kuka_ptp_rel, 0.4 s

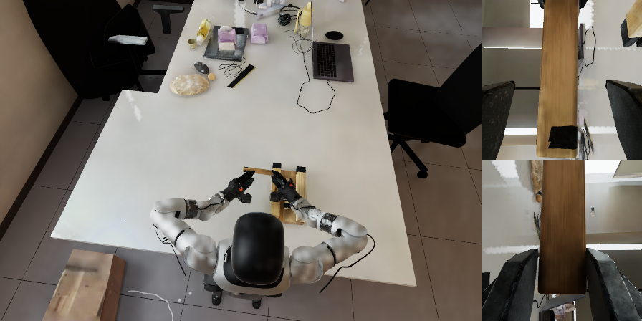R joints -51 -66 85 -17 -11 14 -30, 348 -63 157, 77 64 -2, 4 -1 100, 26. L joints -55 61 -90 -26 13 24 28, 330 18 159, 73 -69 -3, -5 -1 -100, 51. Camera -146 40 1057, 52 3 -86, 9 -100 3

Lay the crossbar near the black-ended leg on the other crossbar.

R: PTP_REL {A1 2.02, A2 -3.09, A3 -3.65, A4 -9.64, A5 14.07, A6 6.38, A7 3.19}
R: GRIP(0.0)
L: PTP_REL {A1 4.72, A2 13.85, A3 3.33, A4 -7.37, A5 -12.07, A6 -5.47, A7 2.21}
L: GRIP(52.5)
